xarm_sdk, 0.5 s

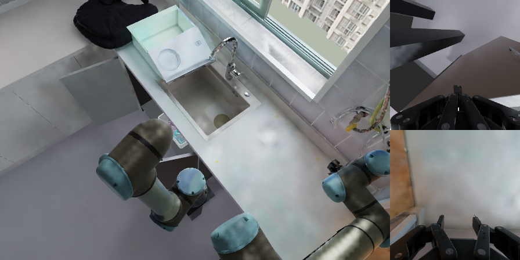R 470 -141 944, 17 0 -99, 0 100 0, 60. L -85 448 659, 48 -12 -87, -49 78 -38, 1. Camera -132 8 1928, 26 34 -91, 80 -60 0
right.set_servo_cartesian([469.7, -140.9, 943.8, -179.8, 9.8, -179.8])
right.set_gripper_position(587)
left.set_servo_cartesian([-85.0, 448.4, 659.1, -156.6, 18.5, -140.1])
left.set_gripper_position(8)

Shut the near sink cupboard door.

right.set_servo_cartesian([469.7, -141.2, 943.9, -179.7, 9.7, -179.8])
right.set_gripper_position(581)
left.set_servo_cartesian([-64.0, 468.0, 656.5, -157.4, 18.4, -140.9])
left.set_gripper_position(3)
